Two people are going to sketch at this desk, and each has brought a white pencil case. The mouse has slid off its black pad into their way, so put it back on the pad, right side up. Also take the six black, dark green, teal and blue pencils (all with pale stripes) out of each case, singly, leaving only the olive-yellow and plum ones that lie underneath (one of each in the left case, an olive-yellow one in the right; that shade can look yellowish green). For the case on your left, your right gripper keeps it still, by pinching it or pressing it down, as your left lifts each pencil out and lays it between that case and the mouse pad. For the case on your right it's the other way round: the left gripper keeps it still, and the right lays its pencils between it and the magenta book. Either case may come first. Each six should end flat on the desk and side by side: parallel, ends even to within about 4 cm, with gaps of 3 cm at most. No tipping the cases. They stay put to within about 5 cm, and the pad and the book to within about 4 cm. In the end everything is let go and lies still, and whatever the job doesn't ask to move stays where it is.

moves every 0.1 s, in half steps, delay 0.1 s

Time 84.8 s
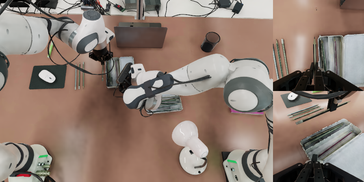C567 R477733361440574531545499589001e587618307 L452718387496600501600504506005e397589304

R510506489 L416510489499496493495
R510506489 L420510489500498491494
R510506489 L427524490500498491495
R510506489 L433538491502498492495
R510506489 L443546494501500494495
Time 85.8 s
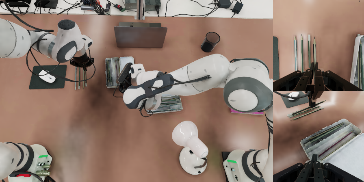C567 R477733361440574531545499589001e587618307 L426728383497600499599503514005e389586303

R510506489 L505540516501506494495
R510506489 L507538517501506494495
R510506489 L509538518501506494495
R510506489 L509532518501506494495
R510506489 L509532518501506494495
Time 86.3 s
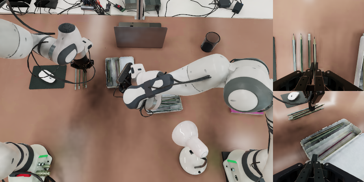C567 R477733361440574531545499589001e587618307 L425733382497600499599503514005e390587305

R510506489 L509532518501506494495
R510506489 L509530518503504495495
R510506489 L511528519503504495495
R510506489 L511524519503504495495
R510506489 L509520518500504496495
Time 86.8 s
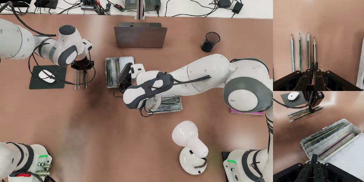C567 R477733361440574531545499589001e587618307 L425735382498600499599502514005e390588306

R510506489 L509518518500504496495
R510506489 L509516518502504496495
R510506489 L511516519502506496495
R510506489 L512514517500504496495
R510506489 L511512514
R510506489 L507508513
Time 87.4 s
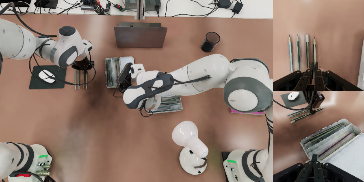C567 R477733361440574531545499589001e587618307 L426737383499600500599501512005e390589307

R510506489 L504502509
R510506489 L503498504
R510506489
R510506489 L499496497
R510506489 L498496495
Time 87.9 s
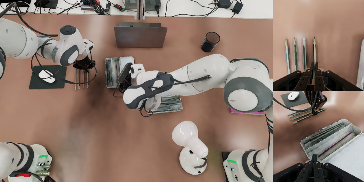C567 R477733361440574531545499589001e587618307 L427738385500600500599500512005e391591309

R510506489 L498496495
R510506489 L498496495
R510506489 L498496495
R510506489 L498496495
R510506489 L498496495
R510506489 L498496495
R510506489 L498496495
R510506489 L498496495
R510506489 L498496495
R510506489 L498496495
R510506489 L498496495
R510506489 L498496495
R510506489 L497496496
R510506489 L499496497
R510506489
R510506489
R510506489
R510506489
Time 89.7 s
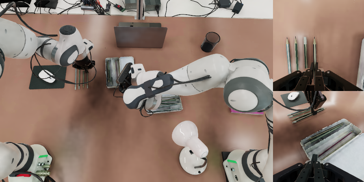C567 R477733361440574531545499589001e587618307 L427737384500600499599500512005e391590308

R510506489
R510506489 L502482501500500500514
R510506489 L502464501500500500514
R510506489 L515430496498500499514
R510506489 L528402494496498498500
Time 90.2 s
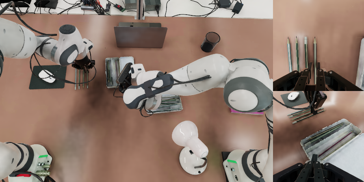C567 R477733361440574531545499589001e587618307 L427735384500600499599501512016e390589307

R510506489 L551404488495498497500
R510506489 L568416485492496498500
R510506489 L579438486492496498500
R510506489 L591468488491492500500
R510506489 L599490489489490499500
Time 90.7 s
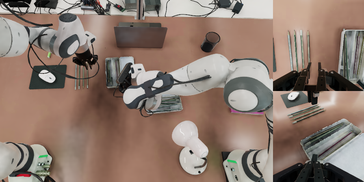C567 R477733361440574531545499589001e587618307 L436719380501600494599499512019e389583299

R510506489 L604502489489488499500
R510506489 L606516495488488501500
R510506489 L608526498488488501500
R510506489 L606534502490488502500
R510506489 L582534510493490501500
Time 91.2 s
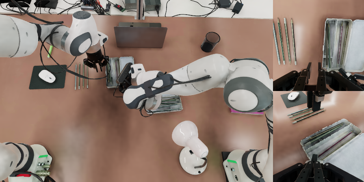C567 R477733361440574531545499589001e587618307 L450716374503599488599499515019e393584299

R510506489 L570540513495490502500
R510506489 L558544514495492502500
R510506489 L552542513497492501500
R510506489 L545546514497492501500
R510506489 L537546516499492502500
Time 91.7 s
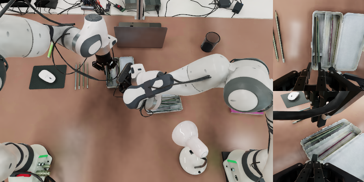C567 R477733361440574531545499589001e587618307 L462720372503599485599500517019e398589303

R510506489 L530542520499492502500
R510506489 L525542522502492501500
R510506489 L522540522502494501500
R510506489 L522540522502494501500
R510506489 L521540522502494501500
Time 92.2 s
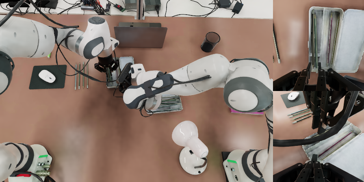C567 R477733361440574531545499589001e587618307 L463723371503599483599500517019e400591305

R510506489 L521540524502494501500
R510506489 L521536524504494500500
R510506489 L521534524504494500500
R510506489 L520530523504494500500
R510506489 L518526522504494502500
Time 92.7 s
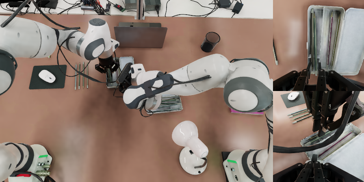C567 R477733361440574531545499589001e587618307 L464726371503598483598500517019e400592306

R510506489 L519524521504494502500
R510506489 L519524521504494502500
R510506489 L518524522504494502500
R510506489 L514522521
R510506489 L509518518
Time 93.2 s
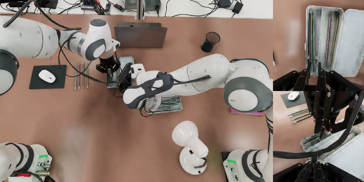C567 R477733361440574531545499589001e587618307 L465727372504599483598499519019e401593307

R510506489 L501512512
R510506489 L496504509
R510506489 L494496504
R510506489 L493492501
R510506489 L495492497
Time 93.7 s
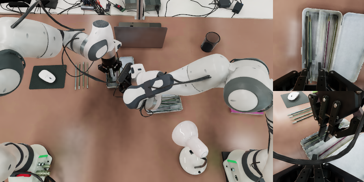C567 R477733361440574531545499589001e587618307 L467730374503599484598500520019e403596309

R510506489 L496492496
R510506489 L496494496
R510506489 L496494494
R510506489 L496494494
R510506489 L496494494
R510506489 L496494496
R510506489 L494494495
R510506489 L495496493
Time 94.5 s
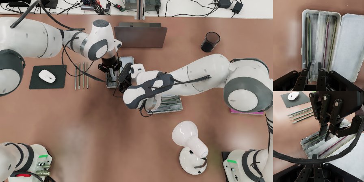C567 R477733361440574531545499589001e587618307 L467730375503599485598500520019e403596309

R510506489 L493498492
R510506489 L495500493
R510506489 L496500496
R510506489
R510506489
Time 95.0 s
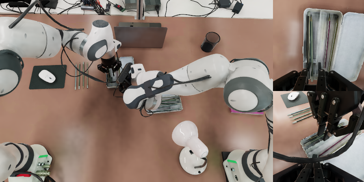C567 R477733361440574531545499589001e587618307 L466729374503599485598500520019e402595308

R510506489
R510506489
R510506489 L502506501
R510506489 L503510499
R510506489 L503514499
R510506489 L504516500
R510506489 L504516502
R510506489 L504516504
R510506489 L506516505
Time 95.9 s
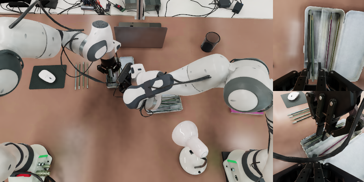C567 R477733361440574531545499589001e587618307 L465730373502599484598501520019e402595308

R510506489 L508516506
R510506489 L508516506
R510506489 L508516506
R510506489 L512516508
R510506489 L516516508
R510506489 L520516510
R510506489 L523516512
R510506489 L527516513
R510506489 L528516516
R510506489 L525516517
R510506489 L522516518
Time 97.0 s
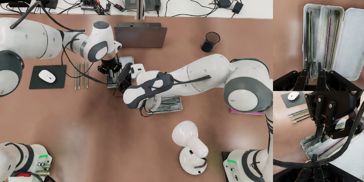C567 R477733361440574531545499589001e587618307 L466730372502599484598501520019e403595308

R510506489 L520516519
R510506489 L518516518
R510506489 L518516518
R510506489 L517514515
R510506489 L513512511
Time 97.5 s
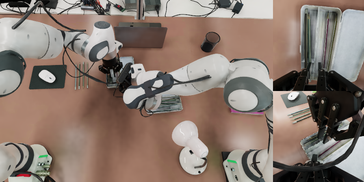C567 R477733361440574531545499589001e587618307 L468731373502599484598501520019e403596309

R510506489 L508506506
R510506489
R510506489 L498496499
R510506489 L496494498
R510506489 L495494497
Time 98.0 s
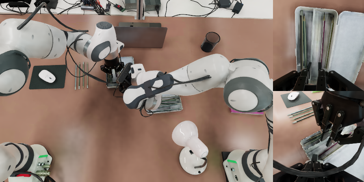C567 R477733361440574531545499589001e587618307 L469732375503599484598500520019e404598311

R510506489 L495494497
R510506489 L495494497
R510506489 L495494497
R510506489 L496494496
R510506489 L496494496
R510506489 L496494496
R510506489 L496494496
R510506489 L496496496
R510506489 L494498495
R510506489 L495500493
R510506489 L496500496
R510506489 L497500496
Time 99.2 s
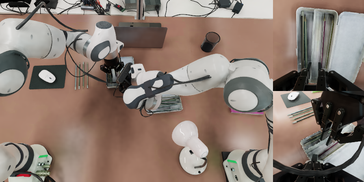C567 R477733361440574531545499589001e587618307 L469732374503599485598500520019e404598310

R510506489
R510506489
R510506489
R510506489
R510506489 L497496501
R510506489 L496490500
R510506489 L489490499
R510506489 L484490496
R510506489 L485494495
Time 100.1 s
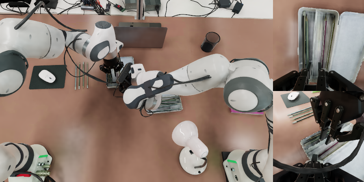C567 R477733361440574531545499589001e587618307 L468731374503599485598500520019e404597310

R510506489 L487498496
R510506489 L491500496
R510506489 L495504497
R510506489 L498508499
R510506489 L500510500
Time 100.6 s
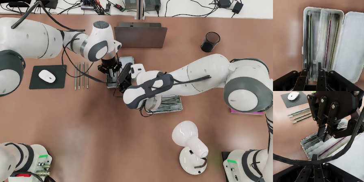C567 R477733361440574531545499589001e587618307 L466731373502599484598501521019e403596309

R510506489 L501512503
R510506489 L503512504
R510506489 L504512504
R510506489 L504510504
R510506489 L504510504
R510506489 L505510507
R510506489 L505508507
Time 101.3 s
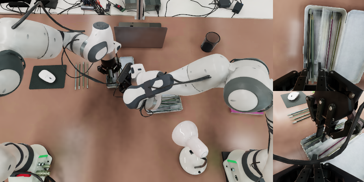C567 R477733361440574531545499589001e587618307 L465731373502599484598502521019e403596309

R510506489 L504508504
R510506489 L504508504
R510506489 L503508504
R510506489 L503508504
R510506489 L503508504
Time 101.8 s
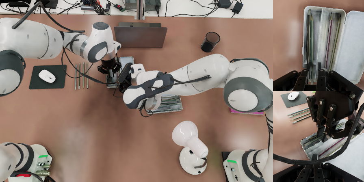C567 R477733361440574531545499589001e587618307 L466732373502599485598501521019e403596309

R510506489 L504506502
R510506489 L504506502
R510506489 L504506502
R510506489 L504506502
R510506489 L504506502
R510506489 L505504503
R510506489 L508504502
R510506489 L510504503
R510506489 L514504503
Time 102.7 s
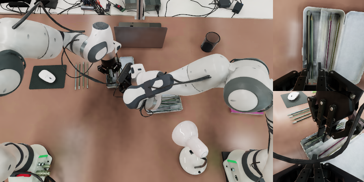C567 R477733361440574531545499589001e587618307 L466732374503599485598501520019e403596309

R510506489 L517504502
R510506489 L520504501
R510506489 L521502499
R510506489 L521502497
R510506489 L521502495
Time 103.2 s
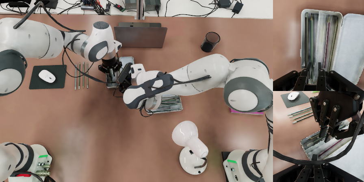C567 R477733361440574531545499589001e587618307 L467732375503599485598500520019e403597310

R510506489 L517502493
R510506489 L515502492
R510506489 L513502491
R510506489 L514502489
R510506489 L514502489
R510506489 L514502489
R510506489 L514502489
R510506489 L507498495
R510506489 L500496500
R510506489 L500490500
R510506489 L501484498
R510506489 L498482490
R510506489 L496482480
R510506489 L496482476496502500500
R510506489 L496480473
R510506489 L494480468
